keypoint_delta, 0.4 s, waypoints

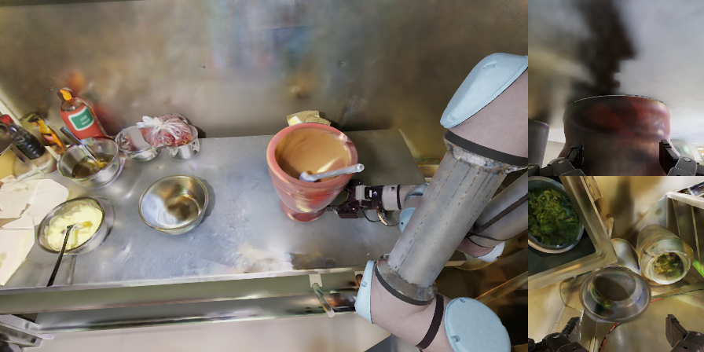R 988 379 292, 18 87 47, -95 3 31, 87. L 209 800 547, -83 46 31, -36 -1 -93, 79. Camera 866, -1 78 63, 100 2 0

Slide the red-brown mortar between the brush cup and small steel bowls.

R500500500504500499496500501 L451499496500497526512497511
